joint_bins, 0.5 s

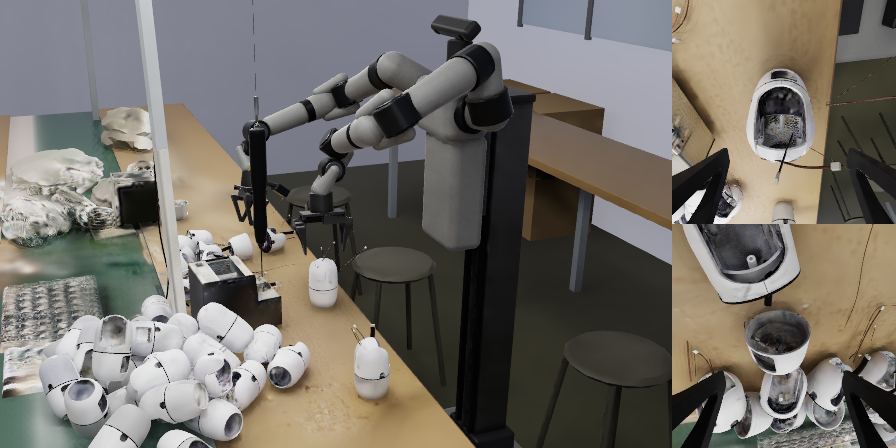R joints -28 65 -30 -93 -102 -62 1, 429 -345 109, 20 21 -96, -8 98 20, 89. L joints -73 14 -91 -105 26 77 -38, 329 6 140, 2 21 -98, -99 12 1, 89. Camera 930 1692 857, -33 -88 -34, -94 35 0

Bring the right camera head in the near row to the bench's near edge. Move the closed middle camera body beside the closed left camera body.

131 121 126 129 114 134 126 255 129 127 122 135 125 118 128 254
